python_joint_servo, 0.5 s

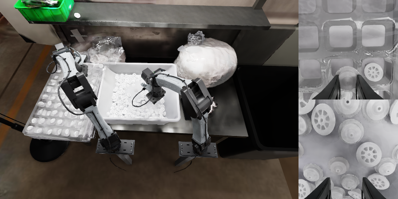R joints 41 114 85 -61 0 -3, 275 11 53, -2 -1 -100, 70 -72 0, 34. L joints 34 117 107 -66 11 36, 391 451 140, 30 -4 -95, -8 -100 2, 20. Camera -178 38 901, 48 1 -88, 4 -100 0
right.servo_j([0.724, 1.994, 1.477, -1.073, -0.004, -0.054])
right.gripper.move(0.034)
left.servo_j([0.591, 2.047, 1.865, -1.156, 0.197, 0.636])
left.gripper.move(0.020)

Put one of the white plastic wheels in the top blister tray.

right.servo_j([0.750, 2.005, 1.443, -1.030, -0.003, -0.026])
right.gripper.move(0.033)
left.servo_j([0.611, 2.054, 1.829, -1.118, 0.199, 0.655])
left.gripper.move(0.016)
